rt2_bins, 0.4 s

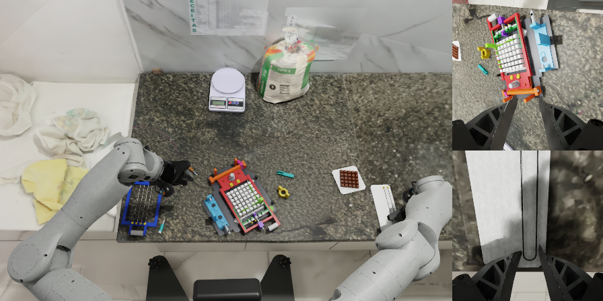R 339 -635 22, -9 0 -100, 2 -100 0, 26. L 444 106 212, 13 -54 -83, -20 81 -55, 31. Camera 8 12 1236, 47 -2 -88, -2 -100 2

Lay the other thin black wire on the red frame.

0 128 128 125 129 127 128 219 128 128 128 128 128 128 158
